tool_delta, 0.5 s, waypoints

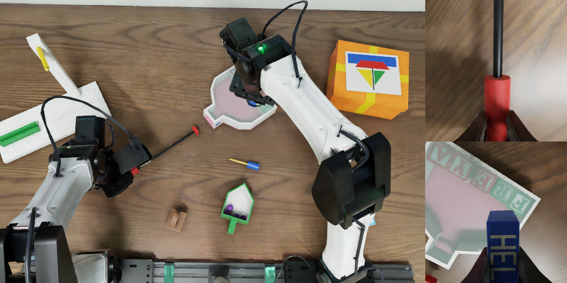R 117 749 383, 14 96 26, 93 -4 -36, 18. L -201 858 205, 18 98 13, 59 0 -81, 16. Camera 892, 2 95 33, 100 -2 0

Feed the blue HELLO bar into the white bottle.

R406390506487506555482 L437506487501501494484
